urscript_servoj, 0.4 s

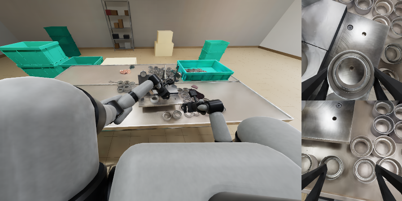R joints 18 23 8 -145 8 81 -16, 482 -228 109, 63 13 -77, 20 -98 -1, 89. L joints -35 9 -40 -87 2 58 -41, 588 -71 133, 24 -51 -83, -91 -42 1, 69. Torso joints 670. Base. Camera 65 60 605, 70 -1 -71, -1 -100 0
servoj([0.3173, 0.3931, 0.1483, -2.5360, 0.1342, 1.4118, -0.2869]) # right
rq_move(3) # right
servoj([-0.6169, 0.1607, -0.7063, -1.5231, 0.0410, 1.0064, -0.7073]) # left
rq_move(60) # left
set_torso([0.670])
set_base([0.000, 0.000, 0.0000])

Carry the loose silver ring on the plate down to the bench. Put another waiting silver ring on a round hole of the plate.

servoj([0.3036, 0.5434, 0.4078, -2.4356, 0.3114, 1.2943, -0.3941]) # right
rq_move(0) # right
servoj([-0.5956, 0.1588, -0.7095, -1.4961, 0.0293, 0.9821, -0.7068]) # left
rq_move(95) # left
set_base([0.000, 0.000, 0.0005])
